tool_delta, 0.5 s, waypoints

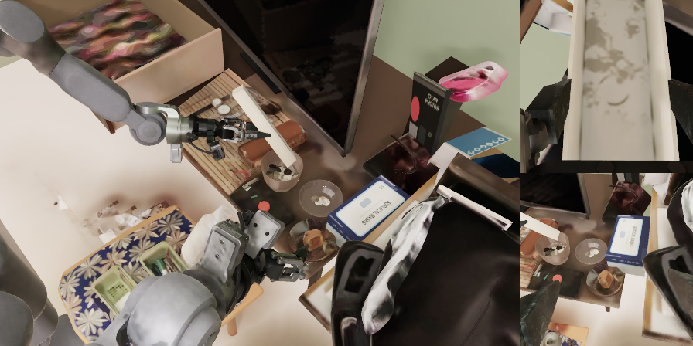R 38 662 375, 45 58 68, 84 -1 -54, 88. L 15 858 782, 100 9 1, -5 53 85, 69. Camera 1037, 0 80 60, 100 0 0

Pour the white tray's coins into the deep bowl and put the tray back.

L469488475471517450482
